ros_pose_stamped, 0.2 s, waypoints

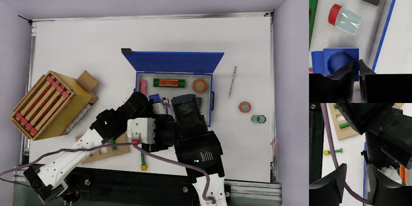R 272 -98 309, -4 84 -54, 100 2 -5, 38. L 326 -102 120, 12 -64 -76, -97 -25 6, 8. Camera 327 -194 896, 5 13 -99, 4 -99 -13
right_pose: {position: {x: 0.2722, y: -0.0982, z: 0.3085}, orientation: {x: -0.625, y: -0.615, z: -0.320, w: 0.359}}
right_gripper: {position: 0.0382}
left_pose: {position: {x: 0.3260, y: -0.1020, z: 0.1200}, orientation: {x: 0.746, y: -0.567, z: 0.259, w: 0.234}}
left_gripper: {position: 0.0081}

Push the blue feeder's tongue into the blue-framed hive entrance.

right_pose: {position: {x: 0.2723, y: -0.0982, z: 0.3084}, orientation: {x: -0.625, y: -0.615, z: -0.319, w: 0.359}}
right_gripper: {position: 0.0381}
left_pose: {position: {x: 0.3470, y: -0.0841, z: 0.1529}, orientation: {x: 0.790, y: -0.506, z: 0.275, w: 0.208}}
left_gripper: {position: 0.0000}
